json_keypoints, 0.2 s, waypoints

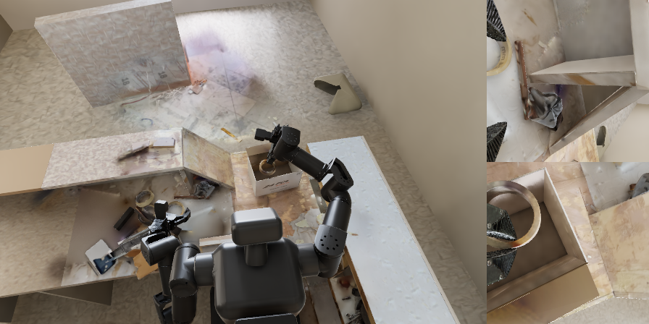R 559 -136 209, 8 25 -97, 96 -27 1, 11. L 381 332 155, 79 -22 -58, -26 -97 1, 95. Camera -184 34 1356, 55 -3 -84, -9 -100 -3
{"right": {"points": [549.9, -165.9, 325.1, 544.5, -131.9, 209.1, 574.4, -140.3, 209.4]}, "left": {"points": [286.3, 357.9, 224.8, 365.9, 276.6, 155.9, 395.2, 387.4, 154.5]}}

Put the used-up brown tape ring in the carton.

{"right": {"points": [559.5, -165.9, 283.0, 559.4, -133.7, 166.9, 578.5, -139.6, 167.0]}}
